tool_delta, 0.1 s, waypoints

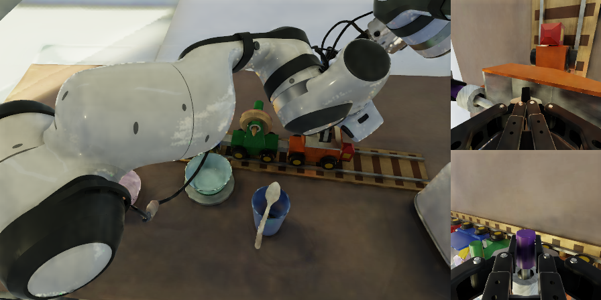R 241 537 655, -57 82 8, 80 58 -17, 20. L 221 571 545, 8 88 47, -15 47 -87, 1. Camera 705, -2 77 63, 100 3 0

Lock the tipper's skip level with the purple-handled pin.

R484502498499500496480 L501504503500500500499
